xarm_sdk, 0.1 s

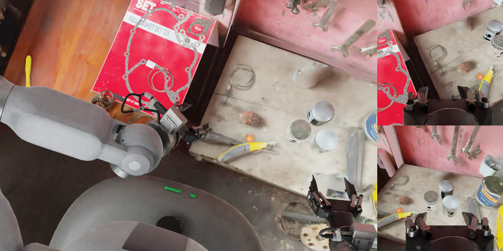R 326 -303 201, 67 18 -72, 25 -97 0, 71. L 380 29 139, 50 -26 -83, -46 -89 0, 60. Camera 167 -20 1273, 16 6 -99, 33 -94 0
right.set_servo_cartesian([326.4, -303.2, 201.4, -179.8, -44.0, 14.4])
right.set_gripper_position(625)
left.set_servo_cartesian([380.0, 29.0, 139.2, -179.7, -34.2, -27.6])
left.set_gripper_position(525)

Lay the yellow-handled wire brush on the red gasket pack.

right.set_servo_cartesian([326.4, -303.3, 201.2, -179.8, -44.0, 14.3])
right.set_gripper_position(634)
left.set_servo_cartesian([367.3, 63.1, 139.9, -179.7, -34.1, -23.6])
left.set_gripper_position(515)
